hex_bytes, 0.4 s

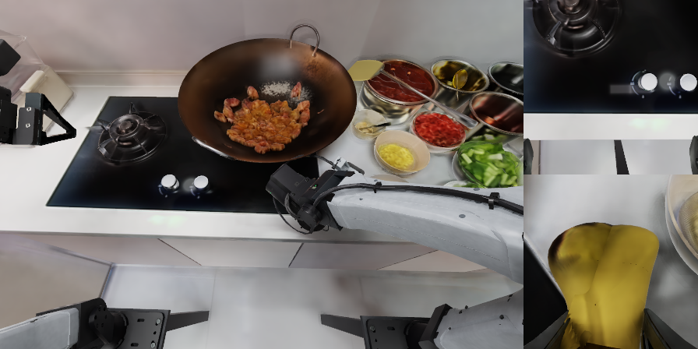R 169 504 236, 46 71 53, 76 -1 -65, 42. L -354 252 231, 1 88 47, 100 0 -2, 98. Camera 549, -1 86 51, 100 1 0

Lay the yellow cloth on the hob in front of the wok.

8028017FD7E78007F098F800800800800800800000
